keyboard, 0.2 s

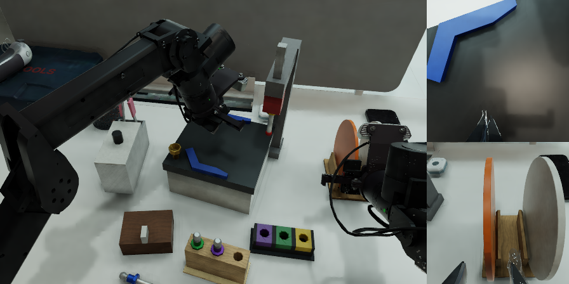R 276 471 414, 8 49 87, 100 1 -10, 30. L 0 463 516, 23 93 28, 77 1 -64, 0. Camera 606, 0 70 72, 100 0 0

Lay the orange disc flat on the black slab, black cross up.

R> d1 f6 w8
